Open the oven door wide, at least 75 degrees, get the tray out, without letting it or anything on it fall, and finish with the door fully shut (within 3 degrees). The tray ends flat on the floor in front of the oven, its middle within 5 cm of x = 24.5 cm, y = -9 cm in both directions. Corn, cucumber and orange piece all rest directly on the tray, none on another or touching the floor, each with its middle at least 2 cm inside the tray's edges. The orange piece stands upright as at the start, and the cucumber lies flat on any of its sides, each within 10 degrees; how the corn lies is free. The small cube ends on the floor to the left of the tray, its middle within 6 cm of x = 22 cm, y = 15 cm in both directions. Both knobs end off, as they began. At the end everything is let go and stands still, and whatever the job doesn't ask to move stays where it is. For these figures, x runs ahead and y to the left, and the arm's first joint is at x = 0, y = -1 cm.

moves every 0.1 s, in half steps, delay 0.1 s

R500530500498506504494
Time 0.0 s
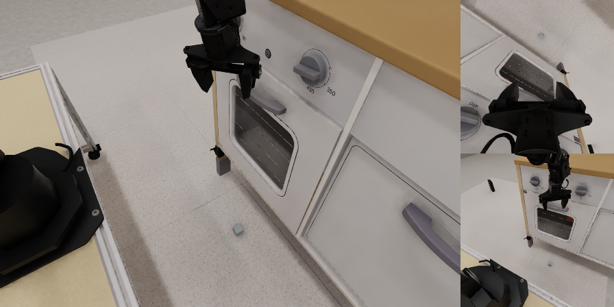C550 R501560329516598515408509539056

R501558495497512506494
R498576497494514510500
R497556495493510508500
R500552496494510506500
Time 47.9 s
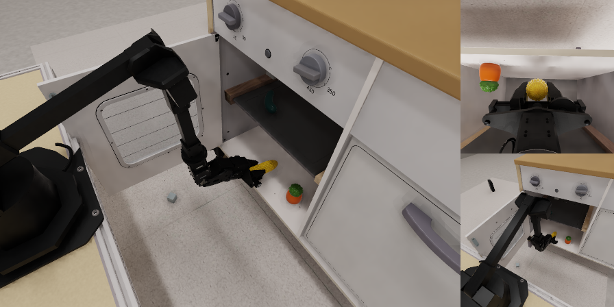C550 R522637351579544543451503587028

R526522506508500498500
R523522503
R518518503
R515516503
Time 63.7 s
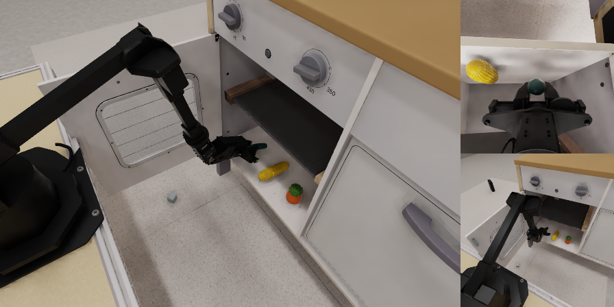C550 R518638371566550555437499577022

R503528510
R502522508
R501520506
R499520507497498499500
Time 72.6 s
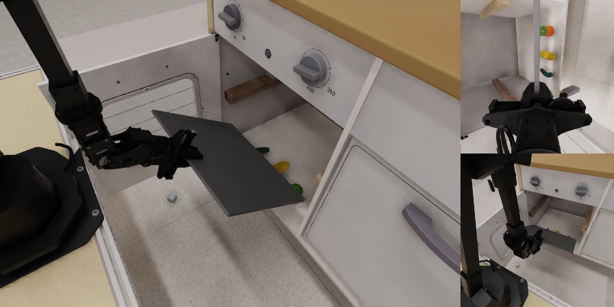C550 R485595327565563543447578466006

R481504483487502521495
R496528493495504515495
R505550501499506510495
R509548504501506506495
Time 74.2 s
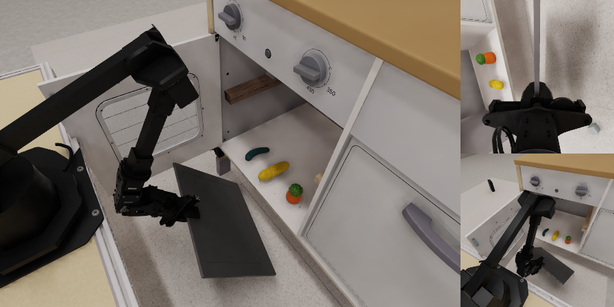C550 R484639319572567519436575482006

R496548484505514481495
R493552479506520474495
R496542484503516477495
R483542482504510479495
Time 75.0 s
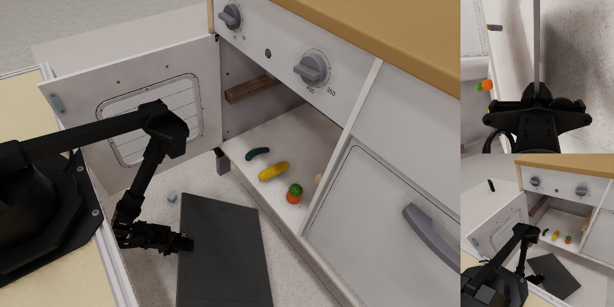C550 R478658309588547504453588495006

R488534491504504484495
R485536490503502489495
R493526495501502495525
R496518498499500503525
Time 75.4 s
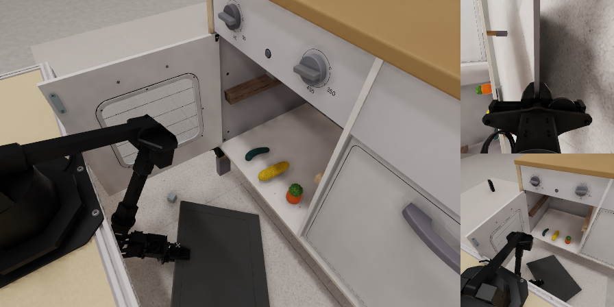C550 R477664307592539502461592499012

R497526502500502512535
R495538503499504519519
R496546509501502522519
R494550510501504527511
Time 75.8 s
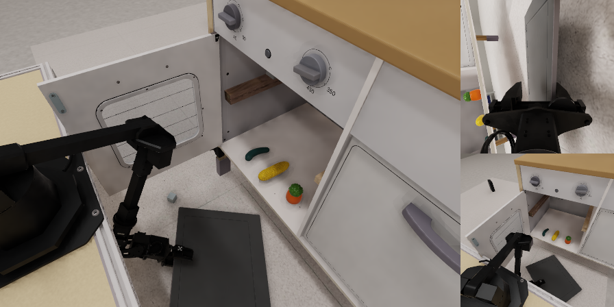C550 R476670308586550499450586500051

R492550509501504527506
R485548511500502528500
R475528505501500527500
R470508496502500524500
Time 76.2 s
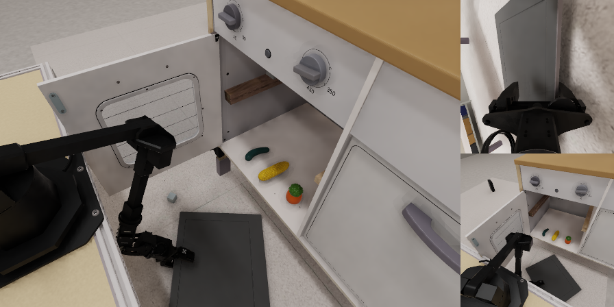C550 R473679309575566496434575502056

R477502497503500517500
R480502497502500515500
R482500501503500514500
R481500499503500514500
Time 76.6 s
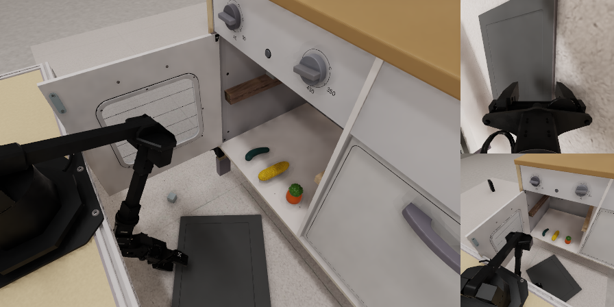C550 R468679307567574497426567501056

R485500502502500512500
R487500501501500511500
R487500501501500511500
R490500503502500508500
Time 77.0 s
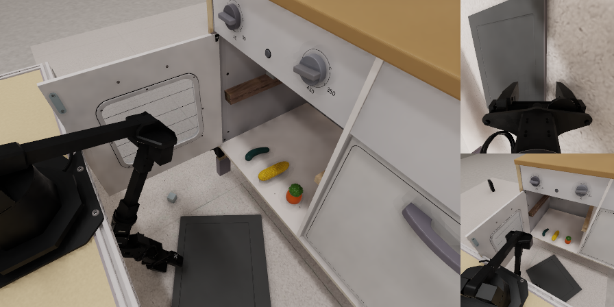C550 R464680307561579497421561501056

R499500503503500501500
R506500503
R506500503
hold
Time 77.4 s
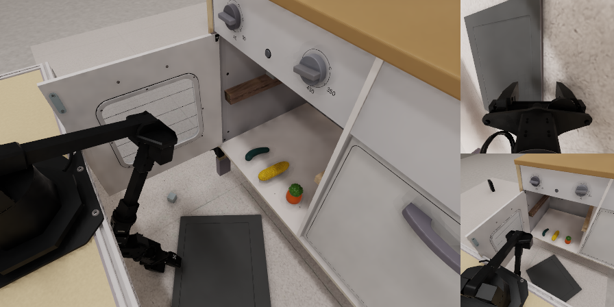C550 R464680306560580497420560502056

R503500505
R502500503
hold
R502500503
R503500505
R502500503
hold
R502500503
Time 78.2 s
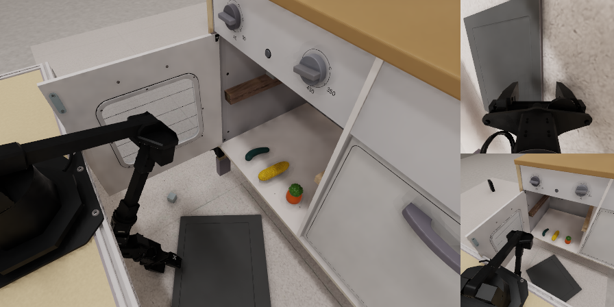C550 R464680306560580497420560502056

R503500505
R505498504
hold
R502500503
hold
R502500503
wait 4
R498482501499506505500
R496464500497512511500
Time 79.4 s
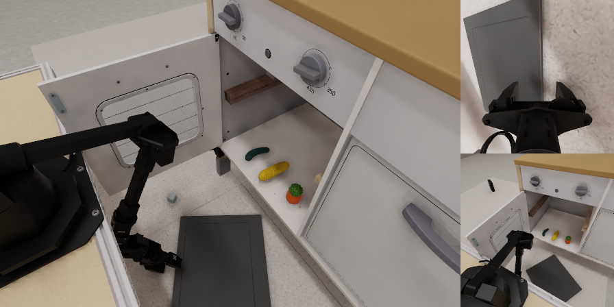C550 R464679306559580497420559502056

R499454503499514514500
R498452501499514514500
R517448522508524514486
R538444547518530511486
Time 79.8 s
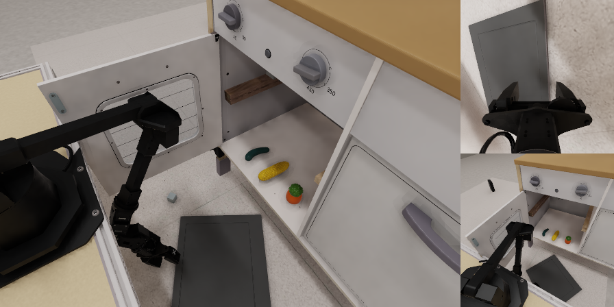C550 R464670307550586490414550511051

R554450562523526503492
R553462560522522499500
R546472552521520500500
R548472551521518500500
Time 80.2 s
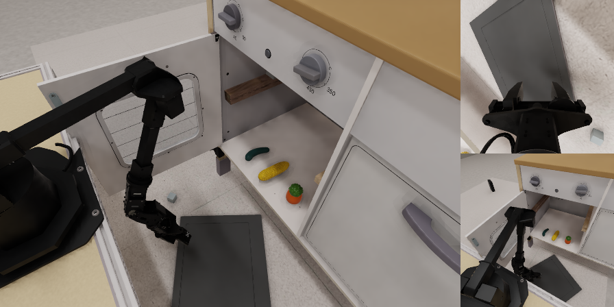C550 R473662319547588495417546532043

R551470554521518500500
R552470555521518500500
R539478540515512498500
R535478537516512500500
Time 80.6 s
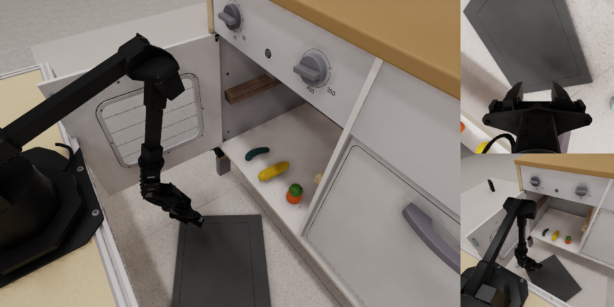C550 R481657328547588501421542545043

R538476543518514503500
R552470555521516500500
R540476537515512498500
R537476537516510500500
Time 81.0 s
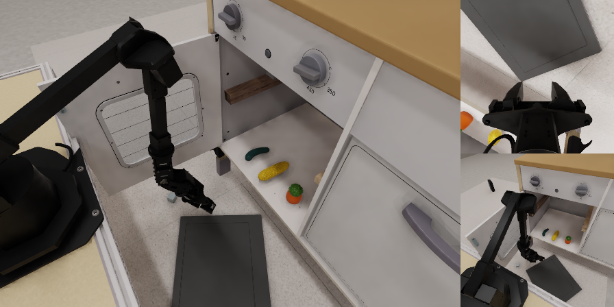C550 R488653337547588508425535556043

R541474543518512503500
R551468554521514500500
R538476538513510499500
R535478537514508501500
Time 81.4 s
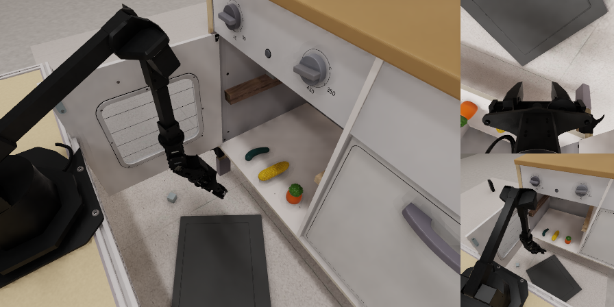C550 R495648345547587514429528565043

R538476543518510503500
R551468554520512503500
R539476536513508502500
R537476537514508501500
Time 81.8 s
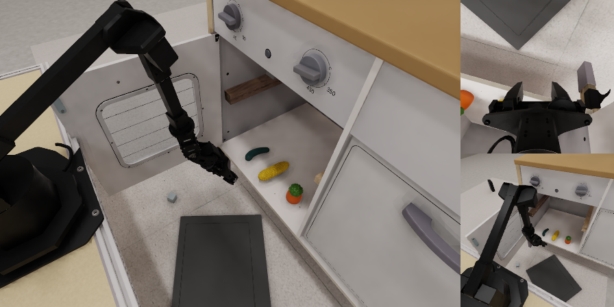C550 R502644354546586521432519571043

R540474542517510502500
R548468548517510502500
R536476535513506502500
R532482528513506502500
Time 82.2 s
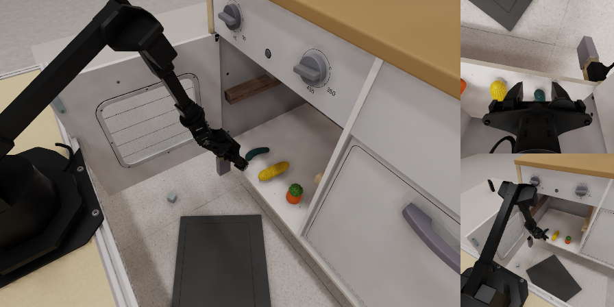C550 R509640362546585527436510576043

R530486524511506503500
R528484525508506502500
R523490519506504503500
R520492514506504503500
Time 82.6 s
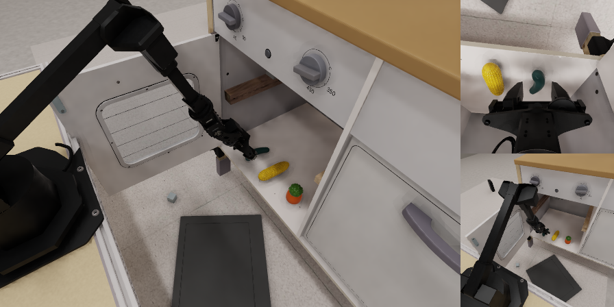C550 R515636368546583532438504579043

R515494510505504501500
R511498507
R511498507504504502500
R508500507504504502500
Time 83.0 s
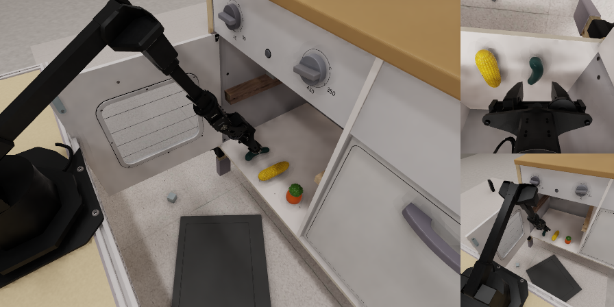C550 R518634371546582534439501579043

R499504503
R491508500498500501500
R490510499
R493508499
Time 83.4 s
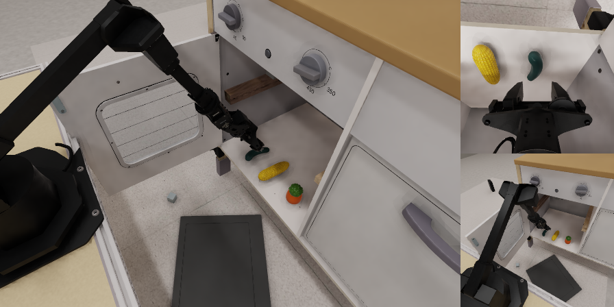C550 R518634371547581534440501580043

R496506498
R496508498
R496506498
R498508497
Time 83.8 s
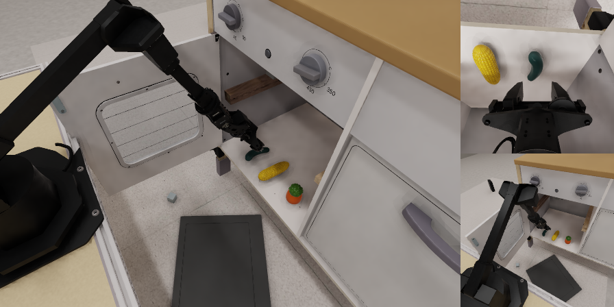C550 R518634371547581534440501580043

R496508498
R496506498
R495508496
R495508496
R496506498
R496506498
R496506498
R496506498
R497506499
R497506499
R496506498
R496506498
R498506497
R498506497
R498506497
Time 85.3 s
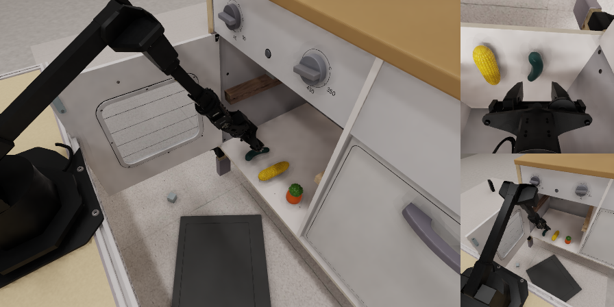C550 R518634371547581534441501580043

R496506498
R496506498
R496506498
R497504499
R500522500
R501536502499500503500
R500540500
R501532502
R503520501
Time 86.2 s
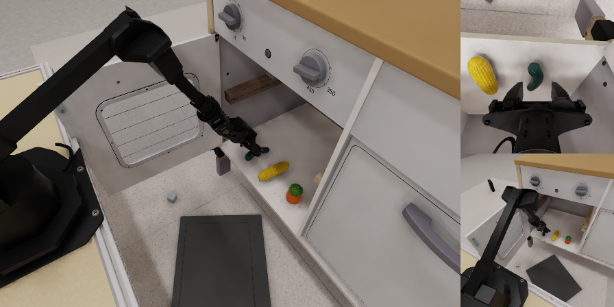C550 R518640371546582534440501580043

R500518500
R501516502499500503500
R502518503
R501518502
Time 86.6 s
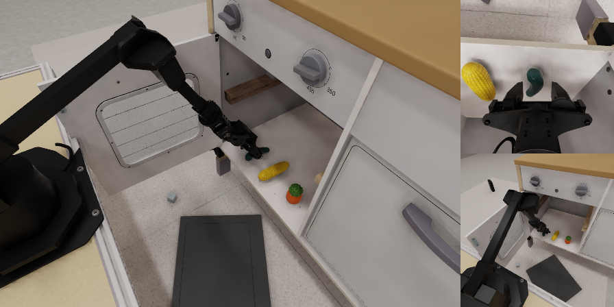C550 R519643372546582534440500580043

R500516500
R498508501
R498500501
R500498500500500500495
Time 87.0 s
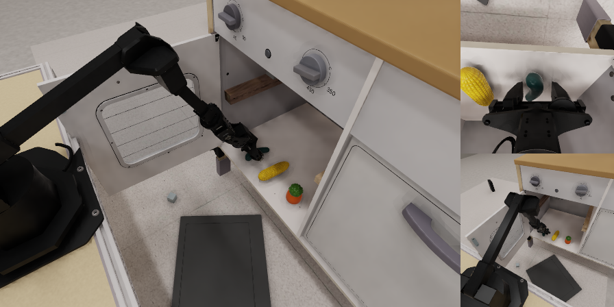C550 R519644372546582534440501580043

R499500498500500500495
R500498500502500499492
R501498502502500499492
R501500502500500500492
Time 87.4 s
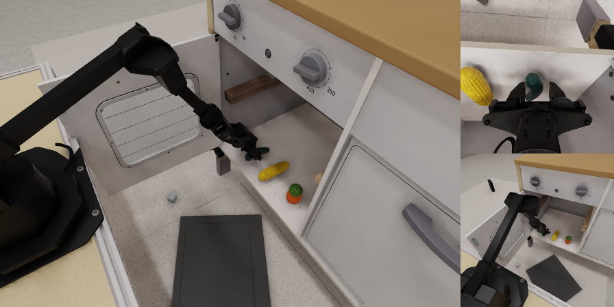C550 R519644372545582534440500580033

R503498501500500500492
R500500500500500500492
R497500499500500500492
R497500499500500500492
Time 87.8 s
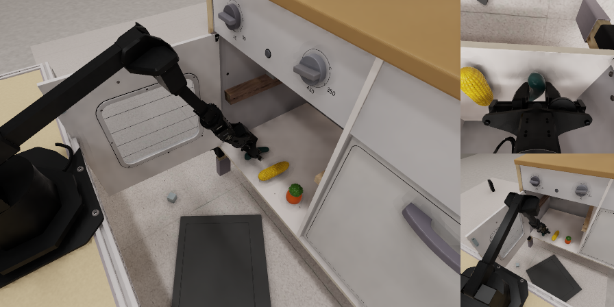C550 R519644372545582534440500580023

R500498500500500500492
R502500499500500500492
R503498501500500500495
R501498502500500500506
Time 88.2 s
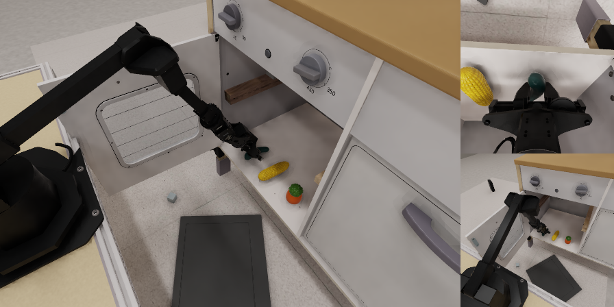C550 R519644372545582534440500580021

hold
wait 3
R484466488499500494500
R465432479499498489500
R451448466496498493500
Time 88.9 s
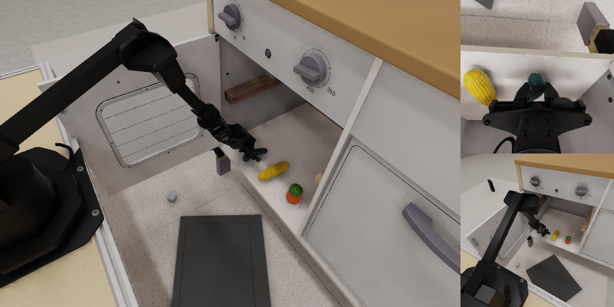C550 R515641368547582531441503581021

R449472467495496499500
R441494460492496502500
R459498473
R464502472497498502500
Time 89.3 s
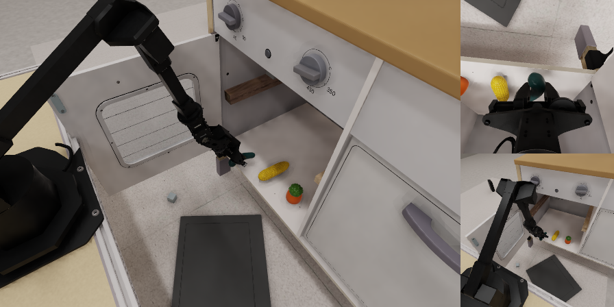C550 R506638360547584528439508579021

R456510463497498502500
R445514453494498506500
R461510467496498505500
R474518471499500503500
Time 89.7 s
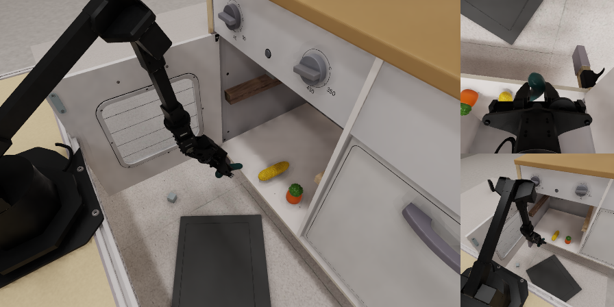C550 R497640352545586525438509578021

R480530465501504502500
R476542454499506505500
R470552448497506506500
R483558450500510504500
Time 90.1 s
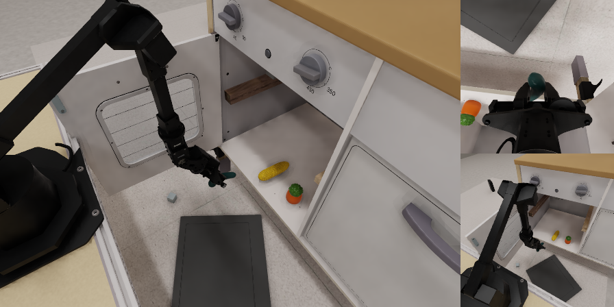C550 R494646347545585526439509579021

R492566454504512502500
R495572455506512503500
R499548470505508501500
R498546469505508501500
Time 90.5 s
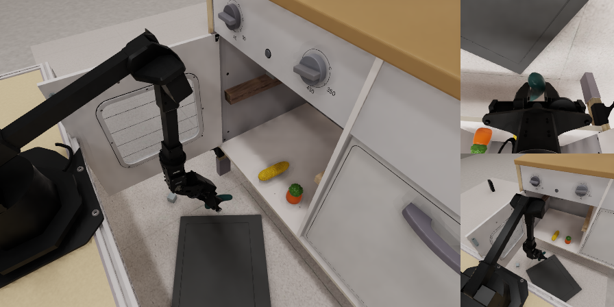C550 R492657338545586524444506583021

R497556467509510500500
R495570459509514500500
R490554467505510501500
R490548478505506501500
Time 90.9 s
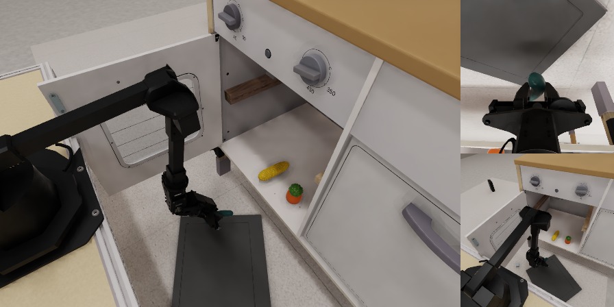C550 R492668332548584525449503586021

R494546485506506499500
R493546483504506500500
R490532487
R494524494
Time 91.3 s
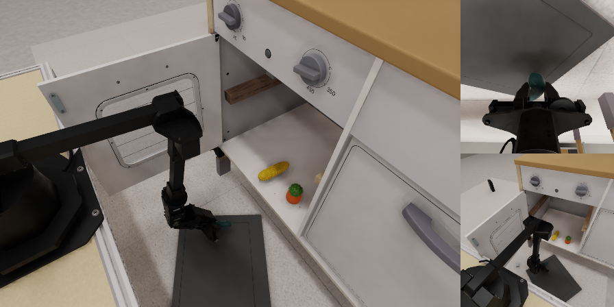C550 R491675330549583525452502588021

R496524498504502500500
R495524496
R493522495
R495518496
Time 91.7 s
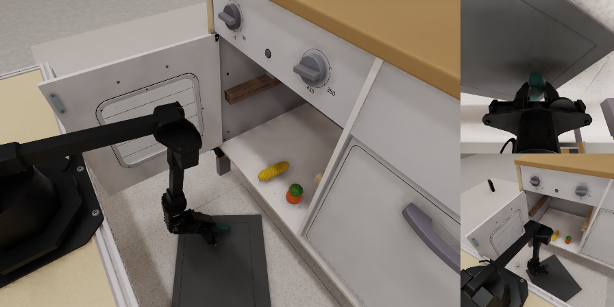C550 R491679330550583526452501588021

R497516499503502498500
R495516499
R494510497501500502500
R490504499498500504500
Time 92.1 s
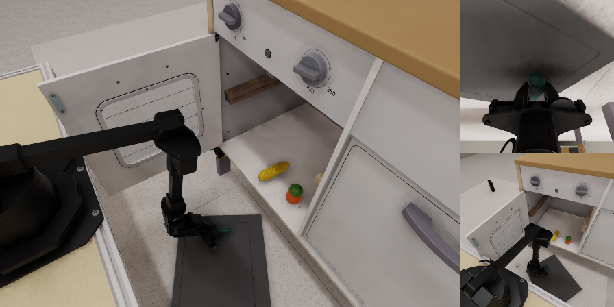C550 R490681329551582527452501588021

R494502501499500503521
R498500501501500502521
R500500500501500502513
hold
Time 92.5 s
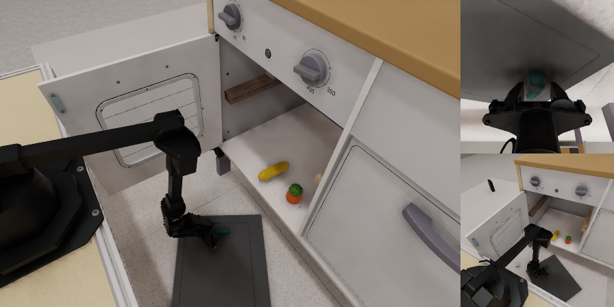C550 R490681329551582527452501588041

hold
hold
hold
hold
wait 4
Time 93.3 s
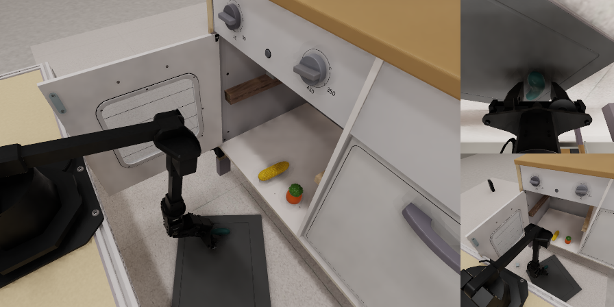C550 R490681329550582527452501588041

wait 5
R495454499494500513500
R490406494485500527500
R522380515489498518509
R558380536498498504509
R561414539501498497505
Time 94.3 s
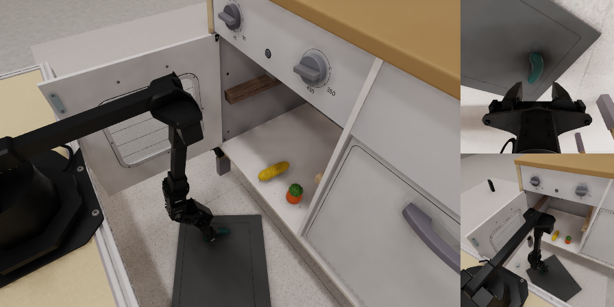C550 R492664330537591520452501588049

R558442536503498494500
R552458535505498493500
R551460538505498493500
R571446547506498490500
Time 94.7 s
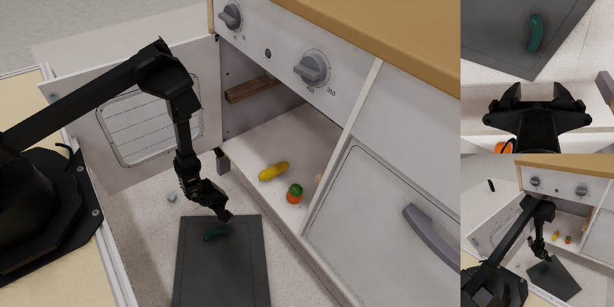C550 R500655335539590521452500588050

R586432557506498487500
R594422564507498484500
R597420565507498484500
R576434553506498487500
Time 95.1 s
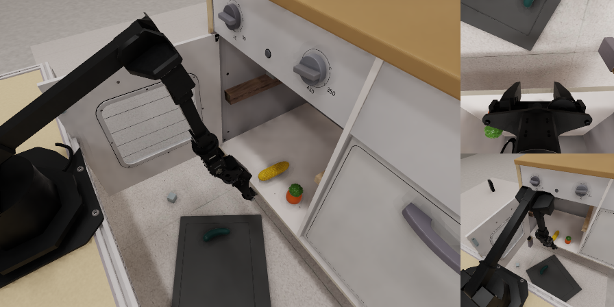C550 R517643346544586525451501587050

R557448543506498490500
R547456538505498493500
R549456537505498493500
R530474520503500494500
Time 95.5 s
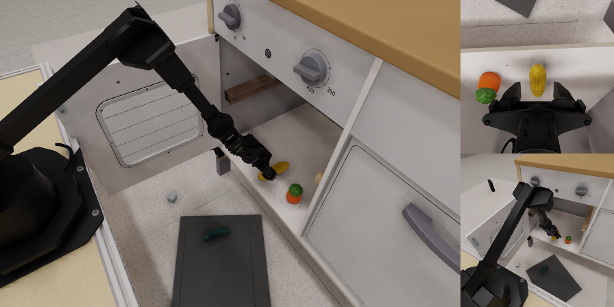C550 R527635353548584527450500587050

R511492503
R500504496500502500500
R498502497
hold
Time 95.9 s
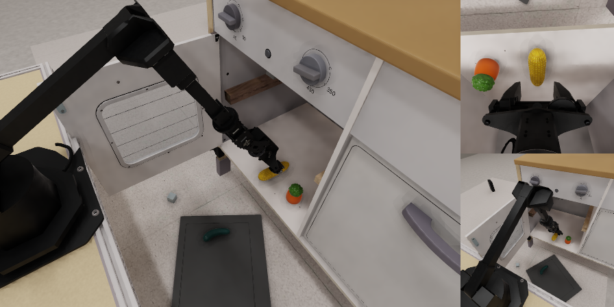C550 R529633354549583528451500587050

hold
hold
R505520501
R511534503
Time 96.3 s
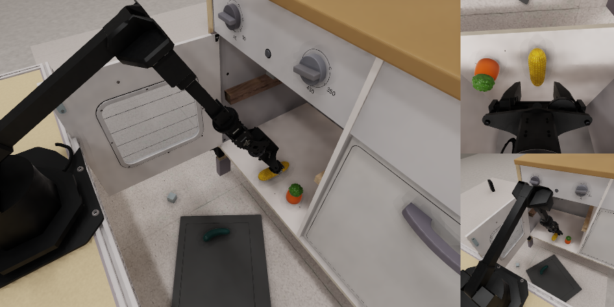C550 R529633354549583528451500587050

R505542504
R501540502
R504528502
R505522501
